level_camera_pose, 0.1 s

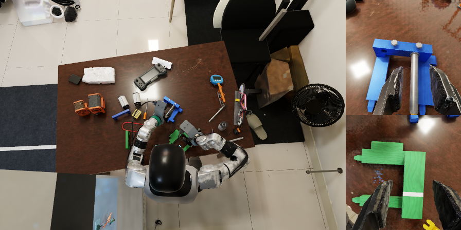R 72 1005 218, -39 83 39, 73 1 69, 53. L -35 1009 359, 55 49 68, 80 -7 -59, 37. Camera 1078, -1 95 31, 100 1 0
R518751304461583539573501569053 L491752340555549568580493441037

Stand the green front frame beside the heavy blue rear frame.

R519750306462583541573500568052 L492753340547558567582499443035
